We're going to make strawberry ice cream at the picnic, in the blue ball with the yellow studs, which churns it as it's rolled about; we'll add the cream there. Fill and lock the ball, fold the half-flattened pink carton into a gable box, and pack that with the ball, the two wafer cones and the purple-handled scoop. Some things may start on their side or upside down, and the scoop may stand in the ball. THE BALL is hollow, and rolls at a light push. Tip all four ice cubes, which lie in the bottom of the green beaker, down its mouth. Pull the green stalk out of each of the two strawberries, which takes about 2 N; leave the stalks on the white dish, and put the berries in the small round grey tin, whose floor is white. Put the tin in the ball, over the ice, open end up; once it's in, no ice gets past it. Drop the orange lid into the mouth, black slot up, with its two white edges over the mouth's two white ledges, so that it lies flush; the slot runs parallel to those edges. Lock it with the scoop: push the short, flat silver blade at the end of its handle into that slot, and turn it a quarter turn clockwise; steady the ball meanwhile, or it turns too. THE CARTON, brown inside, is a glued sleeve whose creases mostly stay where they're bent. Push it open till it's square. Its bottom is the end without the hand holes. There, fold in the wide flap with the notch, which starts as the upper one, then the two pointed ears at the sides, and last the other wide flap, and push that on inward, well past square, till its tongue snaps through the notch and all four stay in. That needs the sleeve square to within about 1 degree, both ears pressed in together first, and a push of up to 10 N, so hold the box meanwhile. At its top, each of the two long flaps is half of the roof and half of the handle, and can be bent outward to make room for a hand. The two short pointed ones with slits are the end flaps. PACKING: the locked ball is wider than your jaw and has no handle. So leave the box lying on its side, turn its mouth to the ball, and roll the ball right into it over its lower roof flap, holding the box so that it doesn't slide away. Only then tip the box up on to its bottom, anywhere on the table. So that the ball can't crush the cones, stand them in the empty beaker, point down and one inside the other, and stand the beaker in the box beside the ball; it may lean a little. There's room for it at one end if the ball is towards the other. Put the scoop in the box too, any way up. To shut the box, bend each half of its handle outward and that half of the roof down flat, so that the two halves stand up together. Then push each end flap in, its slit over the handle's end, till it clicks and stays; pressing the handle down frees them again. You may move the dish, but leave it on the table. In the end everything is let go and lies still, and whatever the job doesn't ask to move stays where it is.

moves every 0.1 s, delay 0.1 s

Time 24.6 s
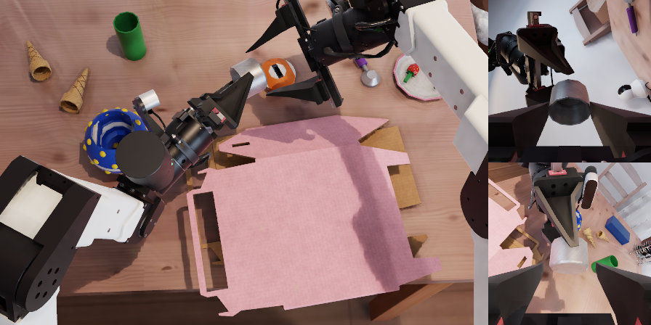C567 R505674354417555491455443569065 L501674351567486573473587542049

R508495499
R506495499
R508494499
R508495499
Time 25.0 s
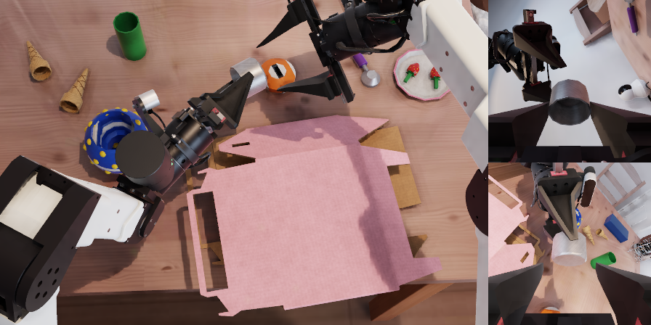C567 R508673354417556491454443569065 L501674351567485573473587542049

R507495499
R507493499
R505495499
R503497499
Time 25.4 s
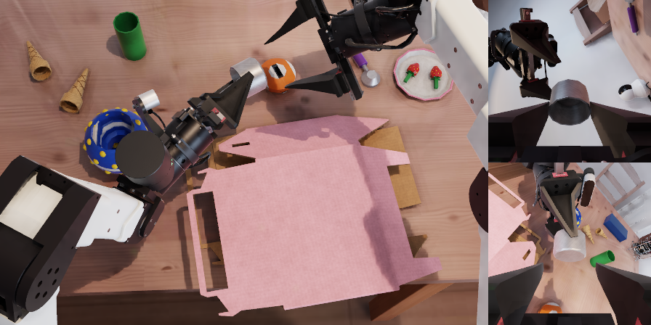C567 R511671354418556491454443569065 L501674351567485573473586542049

R501498499
hold
hold
hold
R514505504501500493495
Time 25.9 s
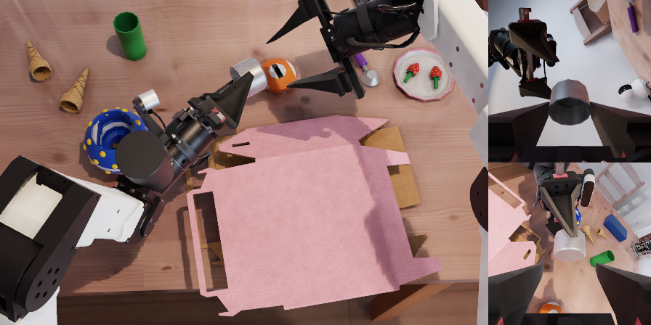C567 R511671354418556491454443569065 L501674351567485573473586542049

R527511509503501485495
R536518512504501479492
R538522512504501477494
R538522510505501477492 L497505501500503507490
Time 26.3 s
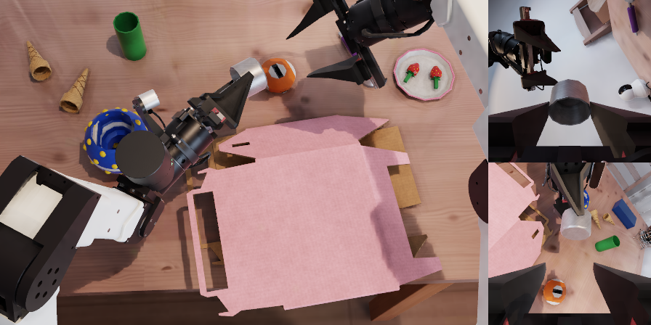C567 R520673359427569496446447566057 L501674351567485573473586542049

R537521510505501477494 L493511502500507513490
R538520512505501477492 L491516504500509518490
R538521512505501476494 L492519503499510520490
R539521512505502476491 L492519502499510520490
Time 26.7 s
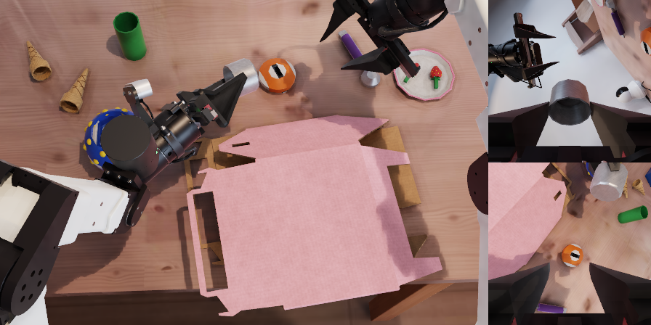C567 R531677363445584503436456562049 L499676352572493569465582545049

R539519513505502476494 L491520502499510520490
R540518514505502477492 L491521502499510520490
R540519513505501476494 L491520501499510520490
R540519513505501476491 L491520501499510520490
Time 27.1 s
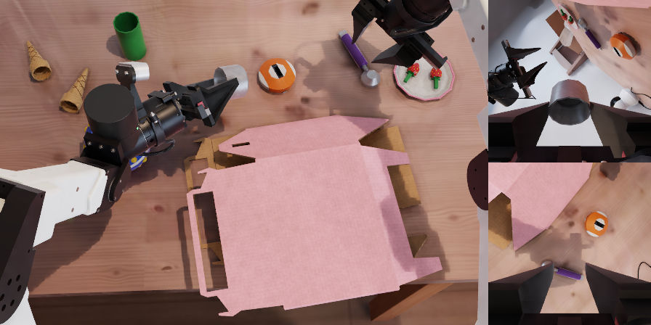C567 R544683368470595510426470561039 L495682354580512559452572550049

R540518514506502476494 L490520501499511520490
R540517515507502477492 L490520500499511520490
R541514516507502477494 L489520499499511520490
R541510517508502477491 L490520499499511520490
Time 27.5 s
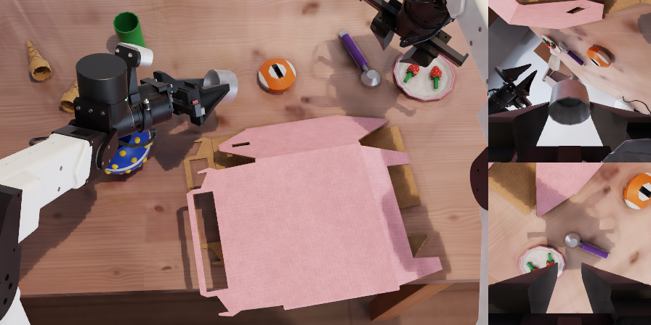C567 R559691372500599517420490560027 L491688355581534548442558557049

R541510516508502476494 L489521499499510520490
R527506511506501484500 L489524499498510521490
R513500507504501492500 L487523500498510521490
R505496503502501497500 L487523500498510521490
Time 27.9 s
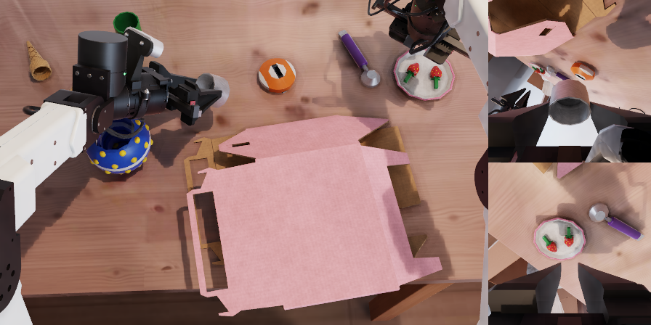C567 R570695377521595524420503560020 L488692356577551539438545564049

R504497502 L486522499498510520490
R504498501 L487522498498510520490
R504500500 L487521498498510520490
R503500500 L487521499498510521490
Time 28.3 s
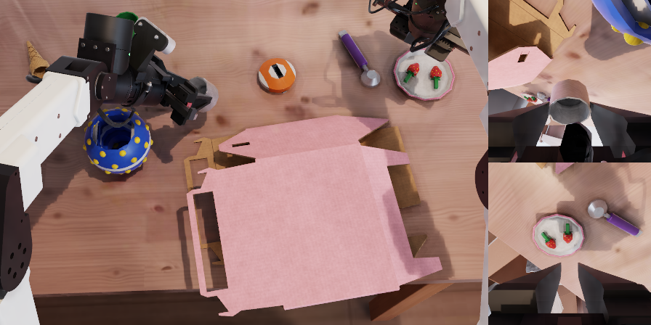C567 R570694377521594526420502560020 L483699358564570530437527573049

R504500500 L487521498497510520490
R504500500 L487521498497510520490
R504500500 L486520497497510520490
R503500500 L487520497498510520490
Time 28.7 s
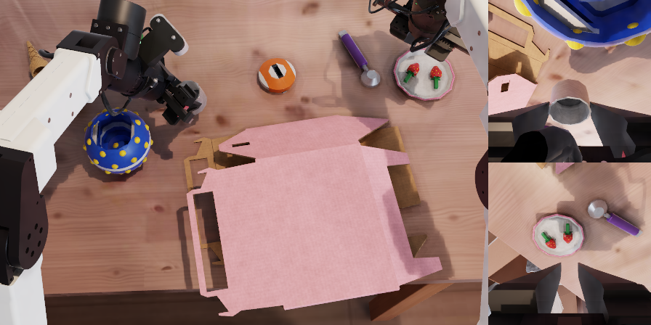C567 R570694377521594526420502560020 L478704359548585522442512580049

R503500500 L487520497498509520490
R504500500 L491520497497506514490
R504500500 L494518496497503508490
R504500500 L496516496497502504490
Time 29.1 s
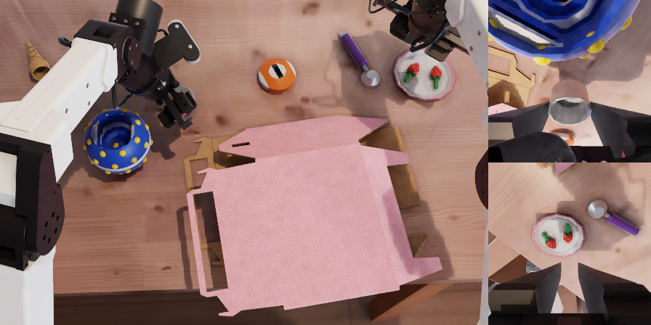C567 R570694377521594526420502560020 L474710360533593518449501586049

R504500500 L498514496498501503490
R504500500 L499512496498501502490
R502501500 L500512497
R502501500 L500512497
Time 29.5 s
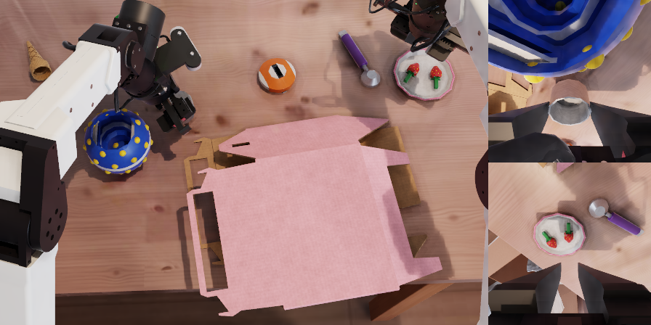C567 R571694377522594526420503560020 L473713360530594517450500587049

R502500500 L500513496
R502500500 L500509496498499501518
R502501500 L500506496498499501518
R502501500 L500505496497499501514
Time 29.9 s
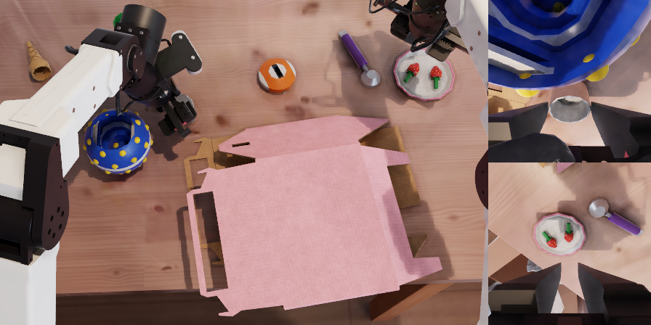C567 R571694377522594526420503560020 L473716360530594517450500587058

R502501500 L500505496497499501500
R502501500 L499505496497499501500
R502501500 L499505495497499501500
R502500500 L499505495497499501500
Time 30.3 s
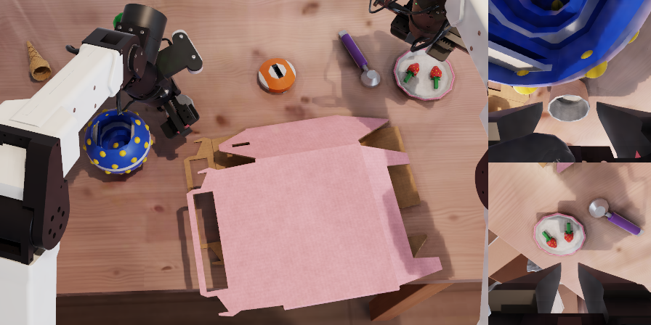C567 R571694377522594526420503560020 L474716360530594518451499587066

R502500500 L499505495497499501500
L499505495497499501500
L499505495497499501500
L500505495
